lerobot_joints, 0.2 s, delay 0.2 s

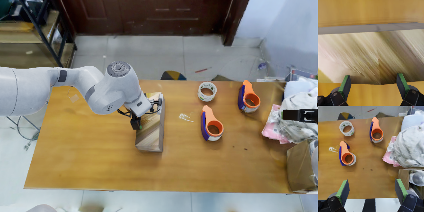R joints -2 -62 -10 -160 -5 125 -4, 349 -411 386, 46 2 -89, -2 -100 -3, 87. L joints 38 33 -66 -130 38 140 40, 467 77 94, -1 -13 -99, -100 5 1, 88. Camera 69 -10 954, 47 1 -88, 2 -100 0
{"right_j1.pos": -1.5, "right_j2.pos": -62.1, "right_j3.pos": -9.9, "right_j4.pos": -159.6, "right_j5.pos": -5.1, "right_j6.pos": 124.7, "right_j7.pos": -4.2, "right_grip.pos": 99, "left_j1.pos": 38.5, "left_j2.pos": 33.2, "left_j3.pos": -65.7, "left_j4.pos": -129.6, "left_j5.pos": 38.1, "left_j6.pos": 140.2, "left_j7.pos": 40.1, "left_grip.pos": 100}

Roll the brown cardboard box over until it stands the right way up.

{"right_j1.pos": -1.5, "right_j2.pos": -62.1, "right_j3.pos": -9.9, "right_j4.pos": -159.6, "right_j5.pos": -5.1, "right_j6.pos": 124.7, "right_j7.pos": -4.2, "right_grip.pos": 100, "left_j1.pos": 40.1, "left_j2.pos": 33.4, "left_j3.pos": -63.6, "left_j4.pos": -131.6, "left_j5.pos": 39.9, "left_j6.pos": 143.3, "left_j7.pos": 40.0, "left_grip.pos": 100}
